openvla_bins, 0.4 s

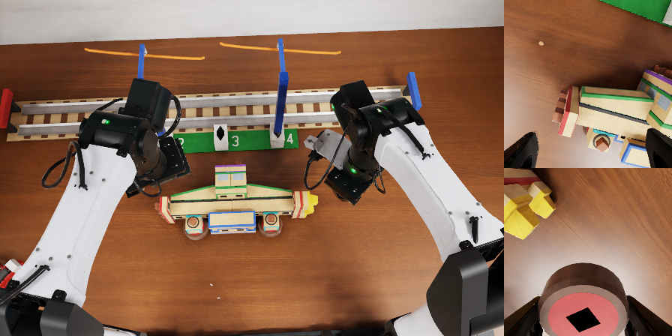R 187 36 808, 1 40 91, 66 -69 30, 51. L -169 12 777, -1 21 98, 93 -37 9, 70. Camera 899, 0 -37 -93

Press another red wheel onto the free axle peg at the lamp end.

93 131 118 128 123 113 26 128 128 128 128 128 128 190
